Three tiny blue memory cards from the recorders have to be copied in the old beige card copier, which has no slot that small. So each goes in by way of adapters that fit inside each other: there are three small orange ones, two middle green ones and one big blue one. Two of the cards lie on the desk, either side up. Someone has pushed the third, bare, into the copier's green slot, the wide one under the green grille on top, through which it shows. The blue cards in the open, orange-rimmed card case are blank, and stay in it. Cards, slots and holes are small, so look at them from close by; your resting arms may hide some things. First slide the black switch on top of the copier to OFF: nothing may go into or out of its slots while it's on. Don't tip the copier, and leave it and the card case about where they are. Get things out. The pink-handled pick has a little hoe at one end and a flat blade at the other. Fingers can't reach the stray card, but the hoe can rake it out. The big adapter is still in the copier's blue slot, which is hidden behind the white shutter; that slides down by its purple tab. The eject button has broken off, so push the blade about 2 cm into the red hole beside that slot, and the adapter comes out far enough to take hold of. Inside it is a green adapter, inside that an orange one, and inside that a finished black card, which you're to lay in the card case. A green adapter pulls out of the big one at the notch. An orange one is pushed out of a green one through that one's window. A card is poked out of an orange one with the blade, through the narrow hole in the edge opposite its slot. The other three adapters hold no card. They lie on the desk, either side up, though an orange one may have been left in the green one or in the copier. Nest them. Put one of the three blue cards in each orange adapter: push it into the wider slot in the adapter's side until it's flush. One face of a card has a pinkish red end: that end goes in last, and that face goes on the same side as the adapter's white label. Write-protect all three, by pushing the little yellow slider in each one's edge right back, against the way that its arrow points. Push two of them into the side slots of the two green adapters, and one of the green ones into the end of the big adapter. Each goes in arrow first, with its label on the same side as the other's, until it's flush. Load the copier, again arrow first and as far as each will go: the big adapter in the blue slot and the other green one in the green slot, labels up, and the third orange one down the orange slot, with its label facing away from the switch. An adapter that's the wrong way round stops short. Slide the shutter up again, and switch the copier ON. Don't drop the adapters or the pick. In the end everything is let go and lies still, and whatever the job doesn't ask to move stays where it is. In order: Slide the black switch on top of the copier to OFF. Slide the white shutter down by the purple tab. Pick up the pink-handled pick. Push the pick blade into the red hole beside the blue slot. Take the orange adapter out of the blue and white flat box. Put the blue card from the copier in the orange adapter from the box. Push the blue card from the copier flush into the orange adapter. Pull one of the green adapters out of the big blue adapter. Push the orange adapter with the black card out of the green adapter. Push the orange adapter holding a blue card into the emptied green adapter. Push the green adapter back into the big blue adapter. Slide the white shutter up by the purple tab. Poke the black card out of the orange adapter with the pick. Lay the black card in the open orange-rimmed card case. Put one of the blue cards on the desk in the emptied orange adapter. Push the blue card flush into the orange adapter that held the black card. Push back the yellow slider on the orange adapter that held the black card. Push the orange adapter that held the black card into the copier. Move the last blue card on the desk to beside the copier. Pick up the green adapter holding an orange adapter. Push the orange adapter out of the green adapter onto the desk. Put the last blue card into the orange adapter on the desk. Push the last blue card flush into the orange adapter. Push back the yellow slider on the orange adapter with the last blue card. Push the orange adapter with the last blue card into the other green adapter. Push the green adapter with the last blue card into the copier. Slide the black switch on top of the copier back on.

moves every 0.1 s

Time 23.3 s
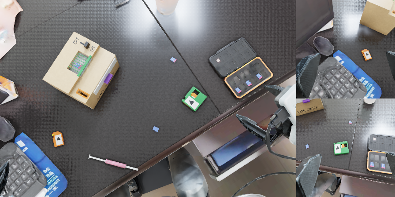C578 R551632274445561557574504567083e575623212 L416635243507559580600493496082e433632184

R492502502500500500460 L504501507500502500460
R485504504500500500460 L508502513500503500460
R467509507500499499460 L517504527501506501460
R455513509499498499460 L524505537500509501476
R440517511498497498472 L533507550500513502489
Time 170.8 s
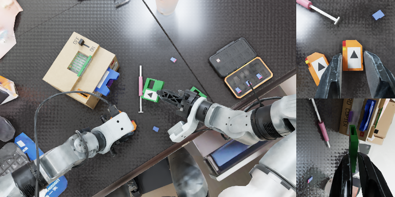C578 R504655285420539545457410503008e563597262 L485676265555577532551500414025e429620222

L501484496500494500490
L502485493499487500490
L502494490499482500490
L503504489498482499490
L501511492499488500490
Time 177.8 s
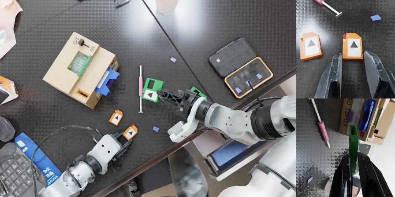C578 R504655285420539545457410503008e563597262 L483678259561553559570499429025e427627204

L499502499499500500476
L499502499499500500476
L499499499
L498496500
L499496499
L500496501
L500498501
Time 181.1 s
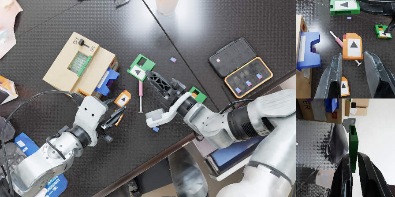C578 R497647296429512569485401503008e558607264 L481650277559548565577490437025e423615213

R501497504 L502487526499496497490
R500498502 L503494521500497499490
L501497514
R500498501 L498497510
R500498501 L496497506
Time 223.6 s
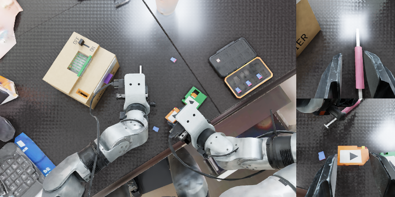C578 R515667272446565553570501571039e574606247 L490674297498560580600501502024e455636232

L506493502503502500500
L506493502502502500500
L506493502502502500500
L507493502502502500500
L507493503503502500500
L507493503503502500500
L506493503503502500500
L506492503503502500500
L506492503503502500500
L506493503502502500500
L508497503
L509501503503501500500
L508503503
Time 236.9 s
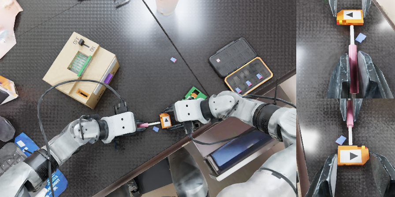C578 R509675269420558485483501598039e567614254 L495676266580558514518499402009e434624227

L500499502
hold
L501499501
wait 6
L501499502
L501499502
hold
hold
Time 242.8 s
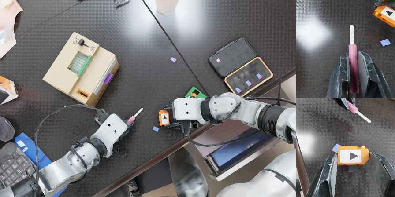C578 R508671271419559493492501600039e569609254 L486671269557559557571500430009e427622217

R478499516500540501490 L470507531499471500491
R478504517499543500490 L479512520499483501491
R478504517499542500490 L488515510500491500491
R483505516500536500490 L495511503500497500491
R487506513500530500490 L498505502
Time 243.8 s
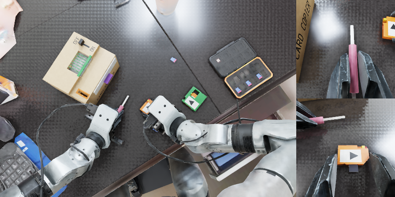C578 R497676279438560551564501577039e564621253 L478675277540559570587500450009e429626216

R497497501
R498497501
R498497501
R498497501
R498497501
R498497501
R498497501
R498497501
R498497501
R498498501
R498498500
R499499500
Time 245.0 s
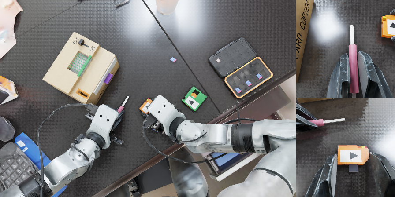C578 R497676280438559551564501577039e564621253 L478676277540560570587500450009e429626217

hold
R499501500
R499504500
R499506500 L500502500
R500506500 L500504500
R500504500 L500505500
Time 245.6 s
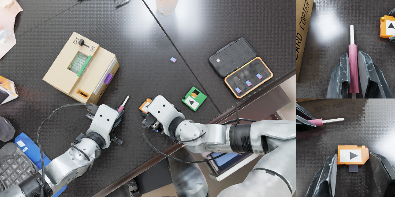C578 R497677280438559552565501576039e563622253 L478676277540560570587500450009e429626217

R500503499 L500506499
R500502498501499500514 L500505499
R499501498501499501510 L500503499
R500501498500499500508
R500502499
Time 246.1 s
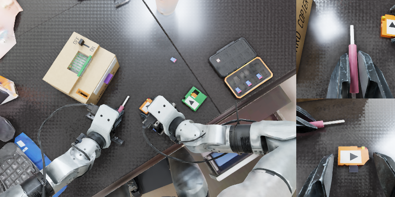C578 R497677280438558552565500576049e563622253 L478677277540559570587500450009e430627217

R500502498
R500502499
R500495499 L500501499500500500514
R500488499 L500500499500500500510
R505477493 L500492500500500500508
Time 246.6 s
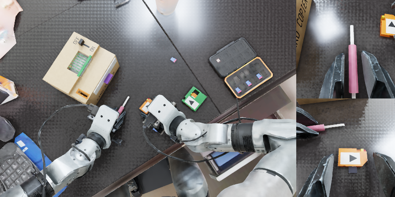C578 R497674280437558552564500577049e565620253 L478677277540559570587500450019e430627217

R511470490 L500484499
R522477482498500499500 L512477499501504499523
R528487475497499499500 L525474500502507497523
R525495477 L541484501503512496513
R517495482 L549496500504515496500
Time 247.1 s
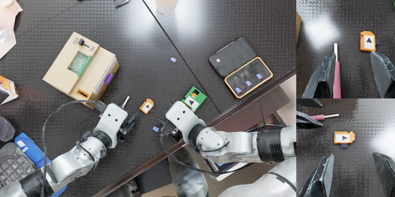C578 R509668274440561552565499576049e572610250 L488670277549556567581499441041e430625219

R506497489 L534509501503511498500
R502499494 L514516501502506501500
R499501496 L501512502
R500502496 L500506500
R500501496
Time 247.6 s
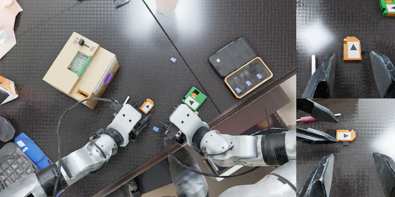C578 R510667273439560551564500577049e573608249 L494674277555554564576500435041e434629222

R500502496
R500502496
R500502497
R500502497
R500502497
R500502497
R500502497
R501502497
R501501498
hold
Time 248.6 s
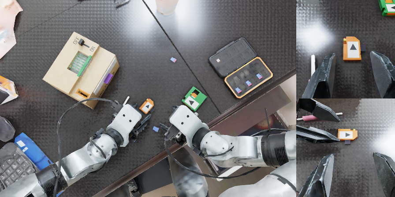C578 R510667272438560551564500577049e573608249 L494674277555554564576500435041e434629222

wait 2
L501504501
L502508502500499500500
L501511503
L500510502
L499507501
L499503501
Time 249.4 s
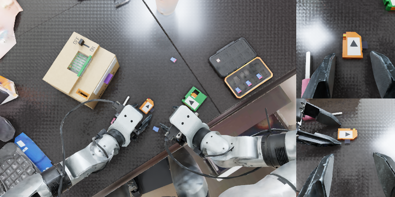C578 R510667272439561551564500577049e573608248 L494678277554554564576500436041e436631222

hold
hold
L500501501500500500460
L500500501500500500460
L500501500500500500473
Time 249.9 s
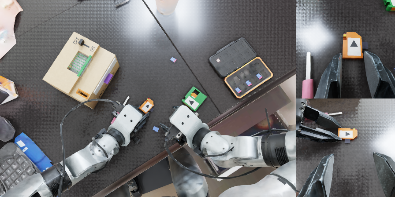C578 R510667272439561551564500577049e573608248 L494678277554554564576500436024e436631222

L500501500500500500476
L500501500500500500476
L500500500500500500476
L500497500
L500495500
L501495499
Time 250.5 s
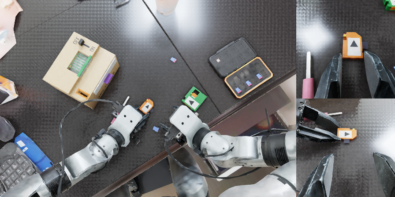C578 R510667272439561551564500577049e573608248 L494677277555554564576500435024e436631222

L501495501
L501497502
L500497502
L500497502
L500497502
L500497502
L500497502
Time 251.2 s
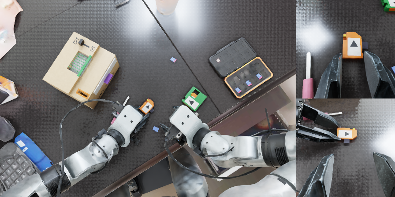C578 R510667272439561551564500577049e573608248 L495677277555554564576500435024e435630222

L500498502
L500499501
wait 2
R497498502 L501492502
R495496505501500501500 L501485503
R488506511503501504470 L503493505500499500490
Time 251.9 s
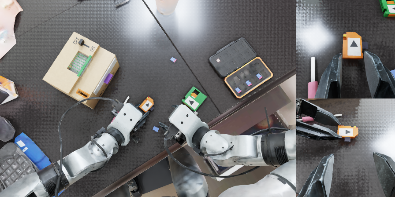C578 R509667273438560551563500577043e572609249 L495674278554554564576500435024e435629223

R482516516504501507470 L504505505499498500490
R486520516504501506482 L502509505
R495517512504501502500 L498506503
R499509507 L498502501
R499503504
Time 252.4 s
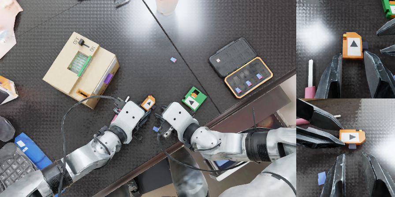C578 R505674276436555554564501577020e569618249 L496675279553555564577500436024e436630224

R499499502
R498498501
R498499501
R498499501
R498498501
R498498501
R498498501
R498498500
R498498500
R498498501
R498498501
R498499501
R498498501
R498498501
R498498501
R498498501
R498499501
R498498501
R498498501
R499499501
R499498501
R499498501
R499499501
R499499501
R498499501
R495502503501500501500
R491505506502500502500
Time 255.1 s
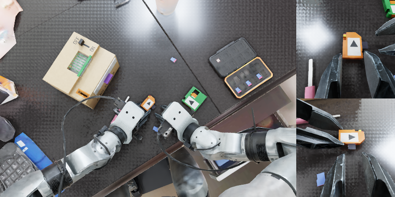C578 R504675277435554554564501576020e569619249 L495676279553555565577500437024e436630224

R490505508
R492502509
R495500507
R497500504
R499500502
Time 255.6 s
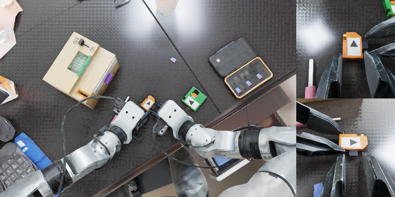C578 R502676279435552555564500577020e567621250 L495676279553555565577500437024e436630224

R499499502
R499499502
R499499502
R499499502
R499499502
R499499502
R499499502
R499499501
hold
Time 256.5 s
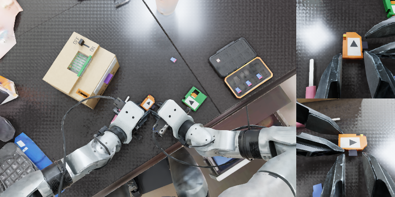C578 R502676279435553555564500577020e567621250 L495676279553555565578500437024e436630224

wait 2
R498499501
R498499501
R498499501
R499499501
R499499501500500501480
R499499501500500501480
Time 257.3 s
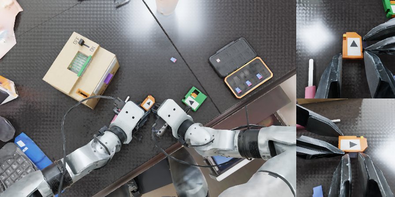C578 R501676279435552555564500577009e566621250 L495676279553555565577500437024e436630224

R500500501500500500491
R500500500500500500491
R500500500500500500491
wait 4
R502500498
R504501496
R506500495
R507500493
R507500493
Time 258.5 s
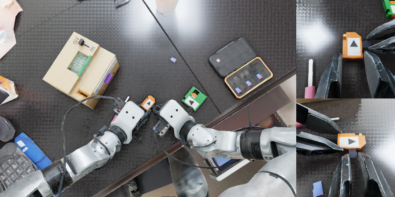C578 R503675279435552555565501576009e567621250 L495676279553555565577500437024e436630224

R506500493
R504501495
R502501495
R501501496
R501501497
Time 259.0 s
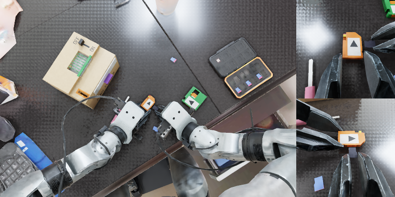C578 R503675278434552555565501576009e568620249 L495676279553555565577500437024e436630224

R501501497
R502501497
R501501497
R501501497
R501502497
R501502497
R502502497
R502502497
R502502497
R502502497
R502502497
R501501498
R501501499
R501501498
R501501498
R501501498
R501501499
R501501499
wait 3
R501494499
R501487499
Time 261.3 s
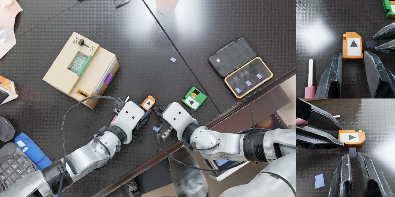C578 R504674277434552555564500577010e569619249 L495676279553555565577500437025e436630224

R512482504500501500491
R524483509499503500491
R542489517498507501491
R551493522499509502491
R560497527500510502491
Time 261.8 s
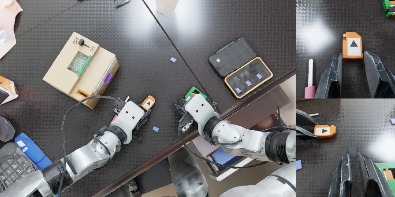C578 R517670281438554557568500574010e574610247 L495676279553555565577500437025e436630224

R564497530501510501491
R566497532501510501491
R568497532501511501491
R570497533501511500491
R571496533502512499491
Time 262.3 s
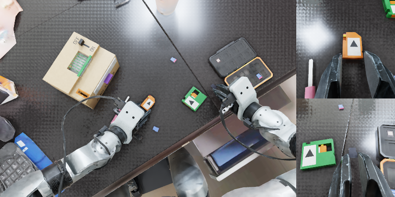C578 R546671293445554564577503564010e576606244 L495676279553555565577500437025e436630224

R565496530502511499491
R558496526502510499491
R542501519502508499491
R529506513501506498491
R517504507501504499491
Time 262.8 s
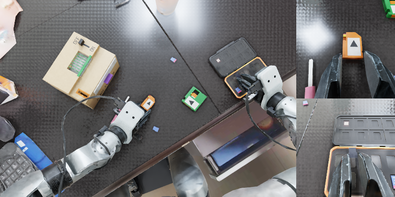C578 R561673300450554568582503558010e575612244 L495676279553555565577500437025e436630224

R513499506501503498491
R511496505502503498491
R509497504501503499491
R509497504501503499491
R509497504501503499491
R509497504501503498491
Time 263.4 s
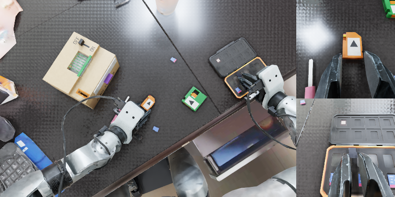C578 R562673300450554568582503557010e574613244 L495676279553555565577500437025e436630224

R509497504501503498491
R507498503
R506498503
R506498502
R506498502
R506498502
R506498502
R506498503
R506498503
R505498502
R504498502
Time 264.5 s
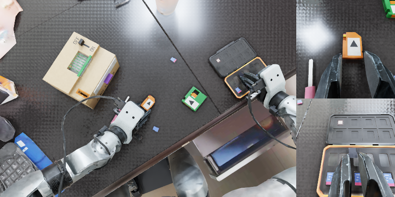C578 R563673301452554569583502556010e574612244 L495676279553555565577500437025e436630224

R504498502
R503498502
R503498502
R503498502
R503498502
R503498502
R502499501
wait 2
R504503500
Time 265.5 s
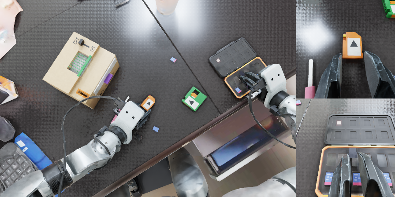C578 R564673301452554569583502556010e574613244 L495676279553555565577500437025e436630224

R507506500501502500491
R508508500
R505507500
R503504501
R502501501
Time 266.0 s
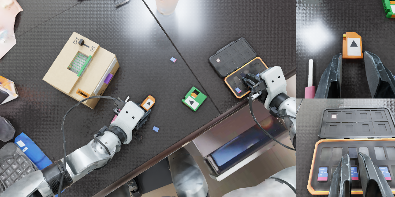C578 R566675301454554571584501554010e573616243 L495676279553555565577500437025e436630224

hold
hold
hold
hold
R500500500500500500514
R500500500500500500509
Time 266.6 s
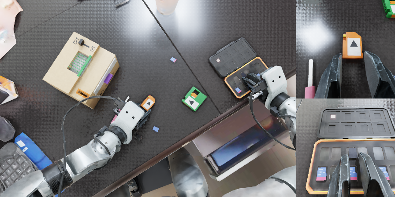C578 R566675301454554571584501554015e573616243 L495676279553555565577500437025e436630224

R499500500500500500506
hold
hold
hold
R500495500
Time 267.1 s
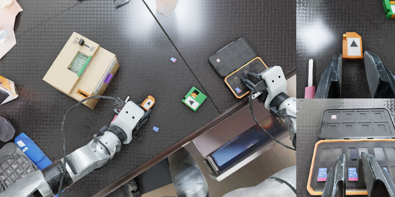C578 R566675301454554571584502554018e573616243 L495676279553555565577500437025e436630224

R500490500
R500487499
R499488498
R498493498
R498497498
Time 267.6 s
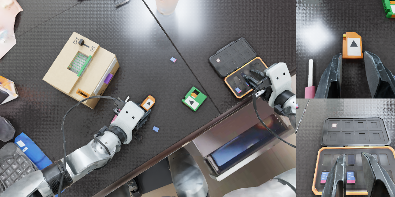C578 R566670301454553571584501554018e575611244 L495676279553555565577500437025e436630224

R499501498
hold
hold
hold
R500494499
R500487499
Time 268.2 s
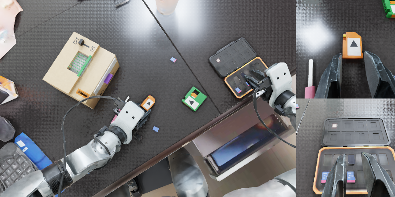C578 R566669301454554571584501554018e575609244 L495676279553555565577500437025e436630224

R485485503500497500500
R470488506500494501500
R450498510499490501500
R440507511498488500500
R433513512498486499500
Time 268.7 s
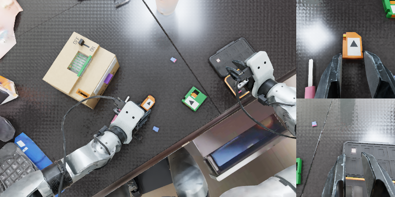C578 R549665307446551566578501563018e574606248 L495676279553555565577500437025e436630224

R432515512497486499500
R434515513498486498500
R435514513498486498500
R445513512499488497500
R453512511499490498500
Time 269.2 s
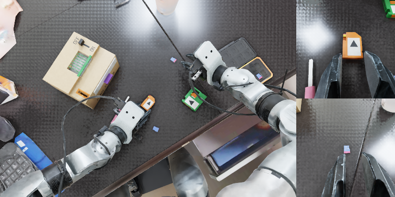C578 R521670312434553553564502577018e565614257 L495676279553555565577500437025e436630224

R472514507500494498500
R486515504500497499500
R496509502
R496502502
R496497501
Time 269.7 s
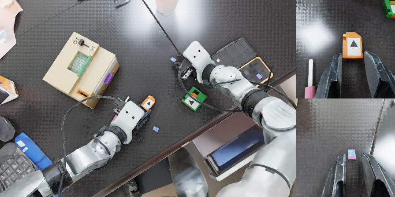C578 R517675314434555552562501578018e560618259 L495676279553555565577500437025e436630224

R494497500
R493496500
R494496501
R493497500
R494496501
R494496500
R494496500
R494496500
R494497501
R494497501
R494497500
R493496500
R493496500
R494496500
R493496500
R493496500
R494496501
